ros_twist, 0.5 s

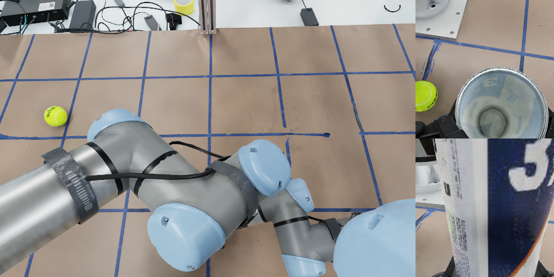R 256 63 63, -17 89 -41, 98 19 0, 74. L 254 70 180, -11 54 -83, 98 19 0, 75. Camera 164 -31 774, 44 4 -90, 0 -100 -4

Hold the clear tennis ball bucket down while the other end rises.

right_twist: {linear: {x: 0.000, y: -0.002, z: 0.000}, angular: {x: 0.04, y: 0.01, z: 0.02}}
right_gripper: {position: 0.034}
left_twist: {linear: {x: 0.002, y: -0.008, z: 0.000}, angular: {x: 0.05, y: 0.00, z: 0.02}}
left_gripper: {position: 0.035}
